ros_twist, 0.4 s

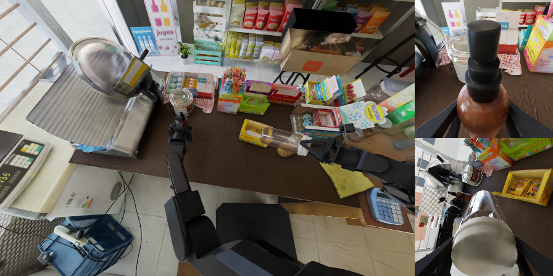R 358 44 279, 54 70 -47, 12 -62 -78, 72. L 527 508 131, 94 -3 -34, -4 -100 -1, 50. Camera 154 397 755, 43 -1 -90, 1 -100 2

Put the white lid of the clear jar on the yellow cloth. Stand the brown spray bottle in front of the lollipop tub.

right_twist: {linear: {x: 0.000, y: 0.000, z: 0.000}, angular: {x: -0.01, y: 0.01, z: 0.00}}
right_gripper: {position: 0.032}
left_twist: {linear: {x: 0.000, y: 0.002, z: 0.002}, angular: {x: 0.00, y: 0.00, z: 0.00}}
left_gripper: {position: 0.009}
